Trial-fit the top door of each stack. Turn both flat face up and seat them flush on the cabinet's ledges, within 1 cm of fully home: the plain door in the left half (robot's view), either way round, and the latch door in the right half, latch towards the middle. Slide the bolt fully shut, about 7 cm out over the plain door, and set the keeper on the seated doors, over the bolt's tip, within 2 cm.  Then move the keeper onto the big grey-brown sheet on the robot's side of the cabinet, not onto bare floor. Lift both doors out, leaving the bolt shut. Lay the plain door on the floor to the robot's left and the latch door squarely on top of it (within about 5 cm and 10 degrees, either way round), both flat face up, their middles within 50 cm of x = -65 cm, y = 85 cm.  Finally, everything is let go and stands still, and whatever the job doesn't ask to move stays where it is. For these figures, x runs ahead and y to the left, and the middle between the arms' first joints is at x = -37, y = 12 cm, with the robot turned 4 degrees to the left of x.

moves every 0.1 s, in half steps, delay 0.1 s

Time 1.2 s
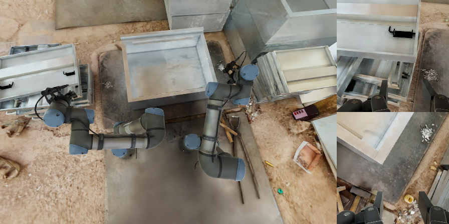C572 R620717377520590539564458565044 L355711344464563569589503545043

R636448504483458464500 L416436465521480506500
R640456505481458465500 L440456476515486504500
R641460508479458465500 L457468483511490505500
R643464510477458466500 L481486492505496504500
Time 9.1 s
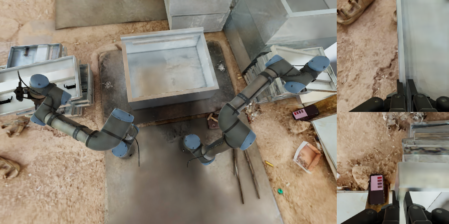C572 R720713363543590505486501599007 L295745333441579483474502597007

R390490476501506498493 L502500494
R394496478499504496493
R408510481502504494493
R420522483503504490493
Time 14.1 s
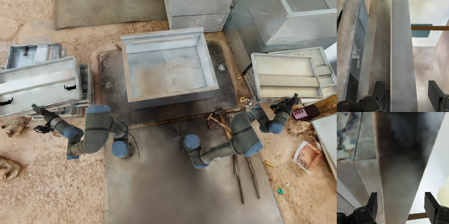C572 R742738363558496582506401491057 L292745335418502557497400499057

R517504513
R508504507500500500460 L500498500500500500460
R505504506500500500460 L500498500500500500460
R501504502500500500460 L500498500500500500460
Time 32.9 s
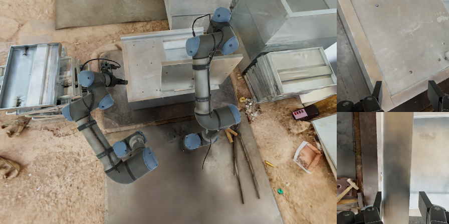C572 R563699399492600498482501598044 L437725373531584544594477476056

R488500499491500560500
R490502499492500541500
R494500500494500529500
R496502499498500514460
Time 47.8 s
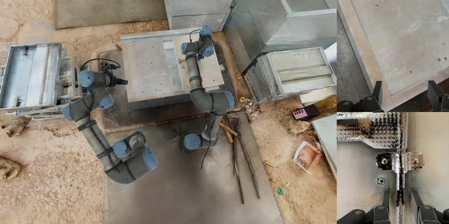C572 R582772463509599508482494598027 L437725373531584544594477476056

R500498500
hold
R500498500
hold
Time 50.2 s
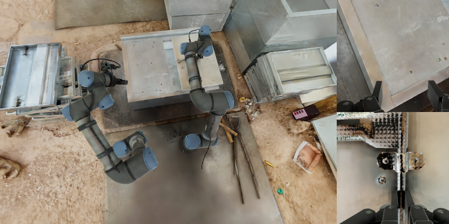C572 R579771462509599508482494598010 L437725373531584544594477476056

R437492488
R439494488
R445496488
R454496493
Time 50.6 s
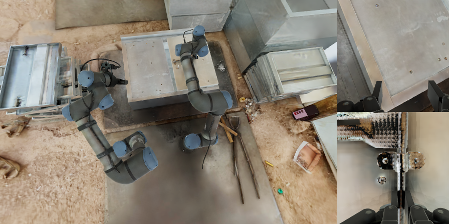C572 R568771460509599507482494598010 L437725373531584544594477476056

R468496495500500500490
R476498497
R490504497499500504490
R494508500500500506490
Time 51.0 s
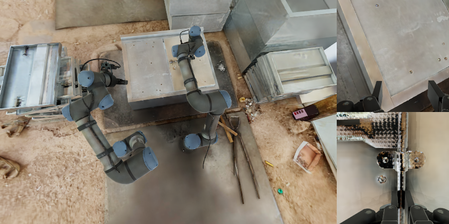C572 R562771459509599507482495598010 L437725373531584544594477476056

R501516502499500510490
R503518503499500510490
R505520504499498512490
R504518501499498510490
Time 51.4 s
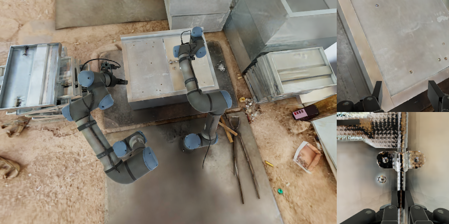C572 R562774459504600506482495598010 L437725373531584544594477476056

R503514503498500508490
R502510501
R501504502
hold
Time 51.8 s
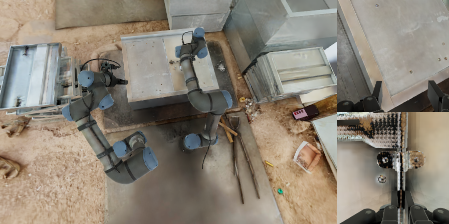C572 R563776459500600505482495598010 L437725373531584544594477476056

hold
hold
R500500500502500501514
R500498500502500501508
R502498501502500501508
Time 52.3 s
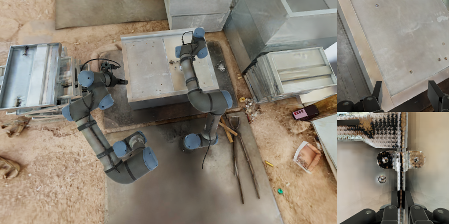C572 R563776459499600506482494598015 L437725373531584544594477476056

R504496499
R518496503
R530494505
R548496508
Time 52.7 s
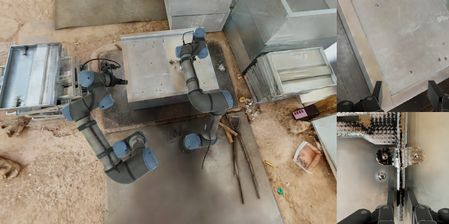C572 R565776460499600506482494598018 L437725373531584544594477476056

R555500510
R554502509
R543504508
R524504503498498499482
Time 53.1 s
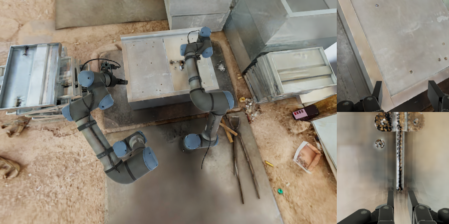C572 R574775462499600506482494598018 L437725373531584544594477476056

R512502501498498499482
R500502500500500500483
R498502499
R485502496
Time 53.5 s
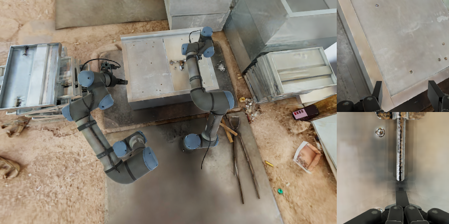C572 R576776462499600506482494598000 L437725373531584544594477476056

R473498494
R455498491
R447498489
R439498487
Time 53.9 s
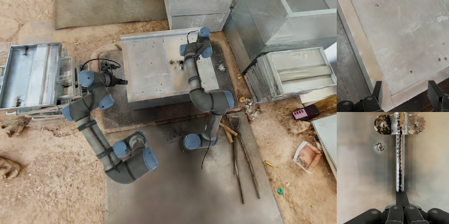C572 R571776461499600506482494598000 L437725373531584544594477476056

R439498488
R446500491
R455500491
R469500493
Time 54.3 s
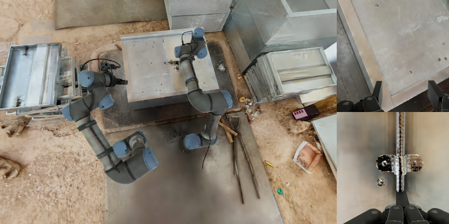C572 R561776459499600506482494598000 L437725373531584544594477476056

R477498493
R487498496
R490498497
R494498498
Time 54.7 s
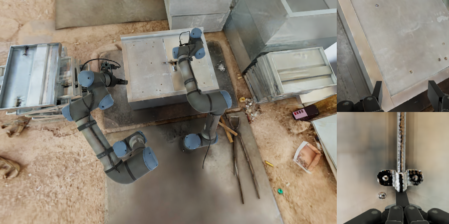C572 R557776458499600506482494598000 L437725373531584544594477476056

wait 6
R504498501
R508494500
R520480502
R533468501
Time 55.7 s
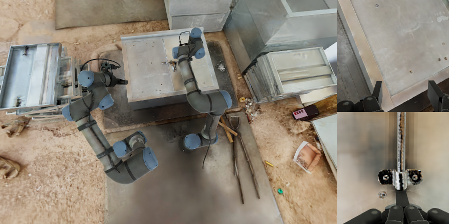C572 R557775458499600506482494598000 L437725373531584544594477476056

R556444502500500500528
R571434498500500500528
R593432488500504500526
R604442478498510501513
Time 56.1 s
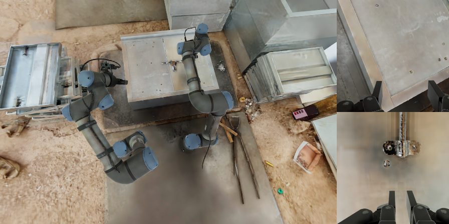C572 R567765458499600506482494598021 L437725373531584544594477476056

R619462462498518501500
R626476453500522500500
R632500440500526500500
R632504438500528500500
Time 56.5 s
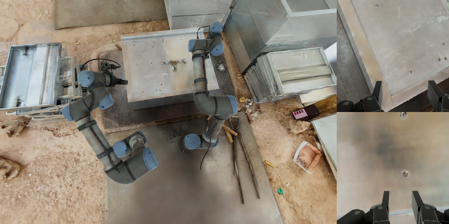C572 R588758451499600505493495600028 L437725373531584544594477476056

R634508435500530500500
R633508437500530500500
R634508435500530500500
R634510435500530500500
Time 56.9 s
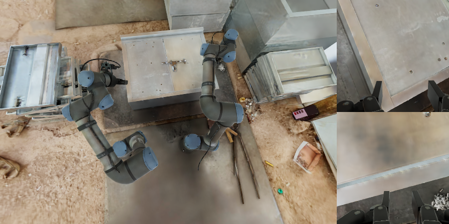C572 R613760439500600505512495599028 L437725373531584544594477476056

R634510435500530500500
R633510437500530500500
R634510435500530500500
R632512434500530500500
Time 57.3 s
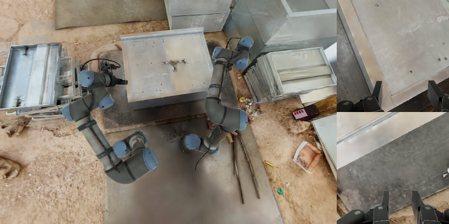C572 R637761427501600505530495595028 L437725373531584544594477476056

R628520431500526500500
R625528428498524499500
R618540422498520499500
R613548418498520499500
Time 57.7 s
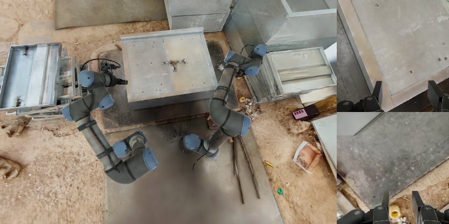C572 R659765415502600505546495589028 L437725373531584544594477476056

R610556415500516500500
R609558413500516500500
R607558412500514500500
R607558412500516500500
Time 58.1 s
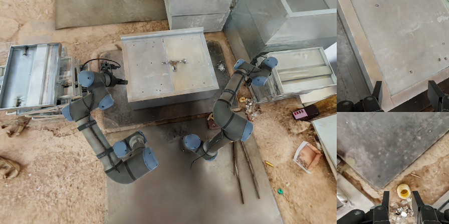C572 R679774399503600505555495583028 L437725373531584544594477476056

R606558414500514500500
R607560412499516502500
R607560412498514501500
R607558412498516499500
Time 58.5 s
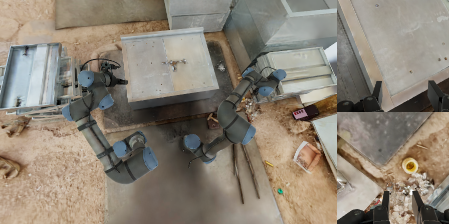C572 R699784383503600504563495578028 L437725373531584544594477476056

R595564423500514500500
R582572432500512500500
R557588454500508500500
R539598467
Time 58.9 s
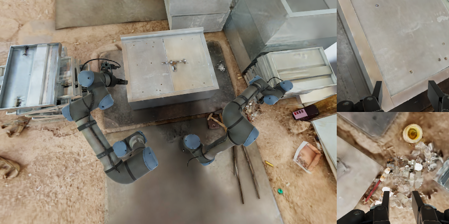C572 R715795370503600504569495572028 L437725373531584544594477476056

R517610484
R509614492
R501608498
R501596498
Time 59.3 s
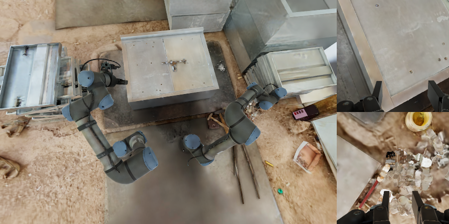C572 R718814367504600504570495571028 L437725373531584544594477476056

R501568498
R501550498
R501526498
R501514498
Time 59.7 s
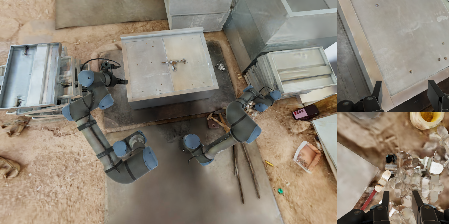C572 R718826367504600504570495571028 L437725373531584544594477476056

R502504499
R502504499
R502504499
R501504498
R501504498
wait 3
R498506499499500502472
R493512502499500502472
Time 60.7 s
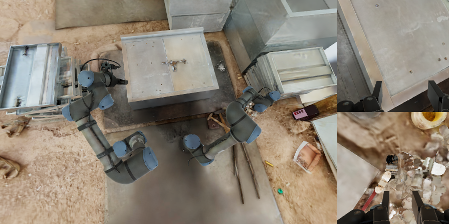C572 R718827367504600504570495571027 L437725373531584544594477476056

R483522508497502503474
R476530512498502501490
R466540515497502503500
R463546519497500503500
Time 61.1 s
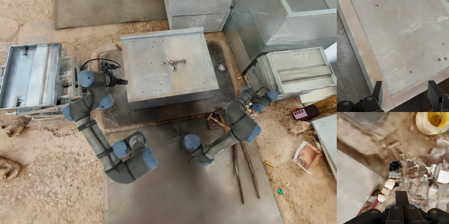C572 R715831368502600502571497571000 L437725373531584544594477476056

R463544519496502505500
R468540516
R478528510
R485520510498500501500
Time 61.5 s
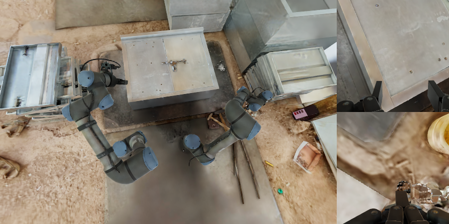C572 R709838371500600500571500570000 L437725373531584544594477476056

R492508506
R496504501
hold
hold
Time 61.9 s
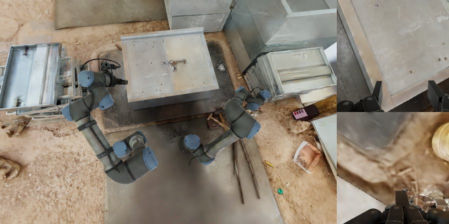C572 R708840372499600499571501570000 L437725373531584544594477476056

R499500502
R499502502
R500504500
R500506500
R500506500
R500506500
R500506500
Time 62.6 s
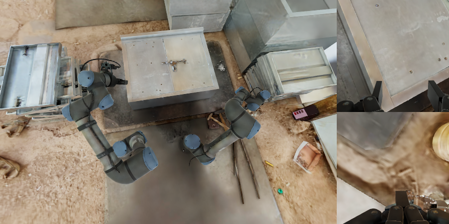C572 R708841372500600499571501570000 L437725373531584544594477476056

R500508500
R500508500
R500506500
R500504500
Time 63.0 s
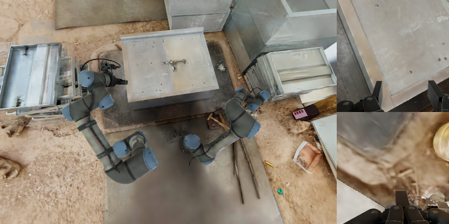C572 R708842372500600499571501570000 L437725373531584544594477476056

R500506500
R500506500
R500506500
R500504500
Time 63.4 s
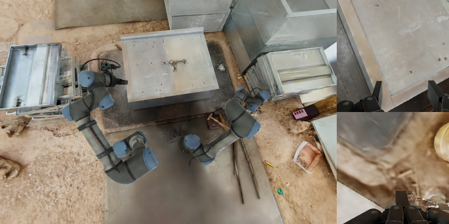C572 R708843372500600499571501570000 L437725373531584544594477476056

R498506499
R498506499
R500506500
R500506500
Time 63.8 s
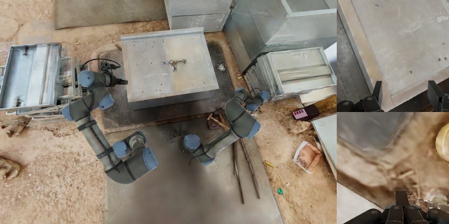C572 R708844372500600499571501570000 L437725373531584544594477476056

R500504500
R500504500
R500506500
R500506500
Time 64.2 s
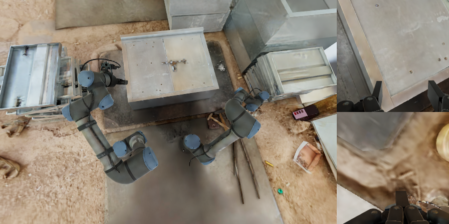C572 R708845372500600499571501570000 L437725373531584544594477476056

R500506500
R500504500
R500506500
R500506500
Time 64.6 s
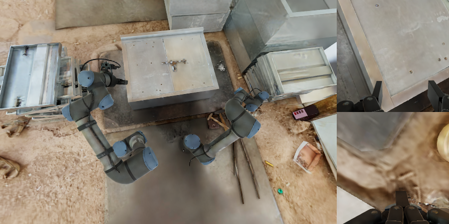C572 R708846372500600499571501570000 L437725373531584544594477476056

R500500500
R500500500
R500498500
R500496500
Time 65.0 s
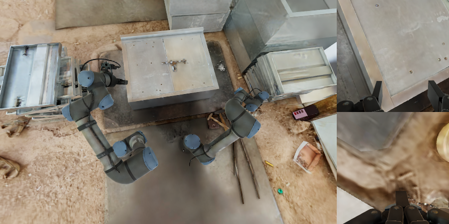C572 R708846372500600499571501570000 L437725373531584544594477476056

hold
hold
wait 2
R494498498501490498500
R488498497501482498500
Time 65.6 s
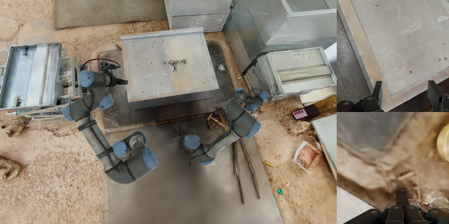C572 R708845372499600499571501570000 L437725373531584544594477476056

R485500496500476500500
R487502496500480500500
R488504497500482500500
R488502497502484501500
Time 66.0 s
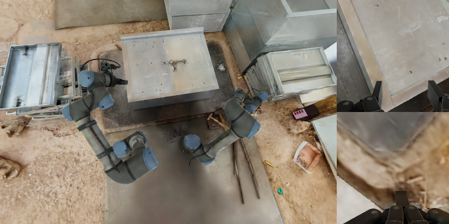C572 R705846371500600499562501579000 L437725373531584544594477476056

R490502497500484500500
R490502497500486500500
R493502496500486500500
R493504496500488500500
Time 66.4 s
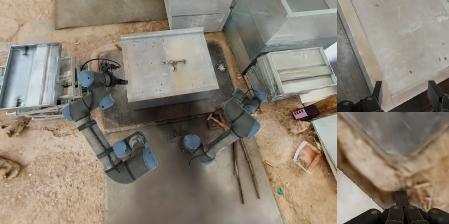C572 R704846370500600499554501584000 L437725373531584544594477476056

R493504496500490500500
R493504496500492500500
R491502495499492502500
R491502495499492502500
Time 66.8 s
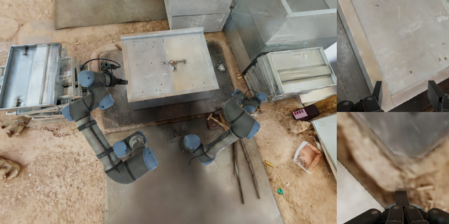C572 R703846370500600500548500588000 L437725373531584544594477476056

R493502496499492502500
R493502496500492500500
R493502496500492500500
R493502496500492500500
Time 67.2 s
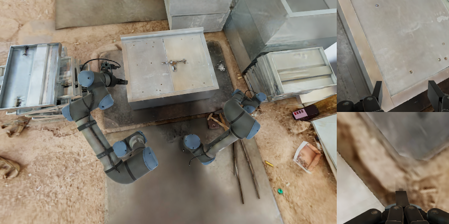C572 R702846369500600500544500590000 L437725373531584544594477476056

R495502496500492500500
R493502496500492500500
R493502496499492502500
R493504496499492502500
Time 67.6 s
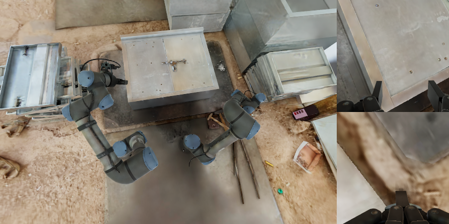C572 R701846368500600500540500592000 L437725373531584544594477476056

R494502498
R498502499
hold
hold
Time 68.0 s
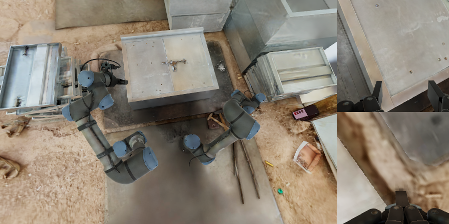C572 R701846368500600500537500593000 L437725373531584544594477476056

hold
R500500500
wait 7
R500494500
R500486500
R504470499501502498500
R508458500
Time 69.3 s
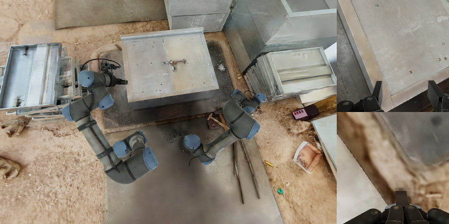C572 R701845368499600499537501593000 L437725373531584544594477476056

R520450497503508497528
R528448496505512497528
R535454495505516497526
R534462497505514497513
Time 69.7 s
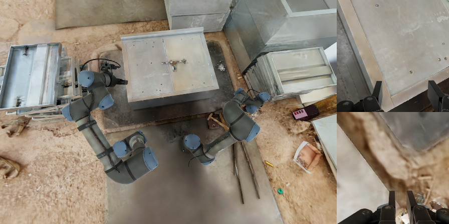C572 R704837367501600501542498591021 L437725373531584544594477476056

R526474497504510499500
R518482497504508499500
R507492498
R502496499
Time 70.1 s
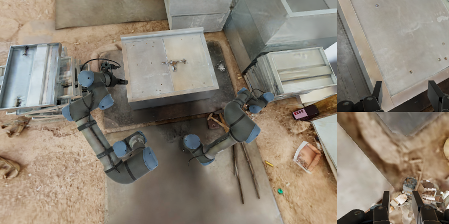C572 R709832367502600504547496588028 L437725373531584544594477476056

hold
hold
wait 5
R501502504498506499472
R500504508498512501472
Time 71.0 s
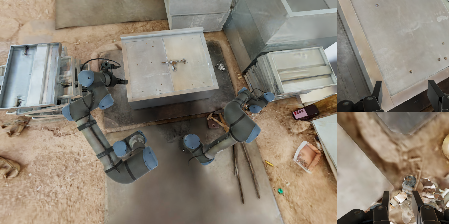C572 R709832367502600504548495587027 L437725373531584544594477476056

R497512516495524503474
R494518519495532503490
R496526522495536503500
R496530520497534503500
